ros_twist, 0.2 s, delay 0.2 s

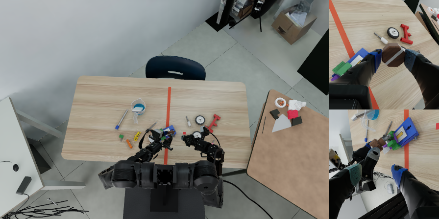R 200 -106 221, 44 67 -60, -9 -63 -77, 44. L 238 -20 165, 68 -64 -35, -52 -76 38, 31. Camera -41 -6 1324, 35 1 -94, 2 -100 -1

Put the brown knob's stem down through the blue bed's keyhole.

right_twist: {linear: {x: 0.009, y: -0.052, z: -0.007}, angular: {x: -0.25, y: -0.20, z: -0.01}}
right_gripper: {position: 0.044}
left_twist: {linear: {x: 0.041, y: -0.004, z: -0.031}, angular: {x: 0.50, y: 0.47, z: 0.05}}
left_gripper: {position: 0.000}
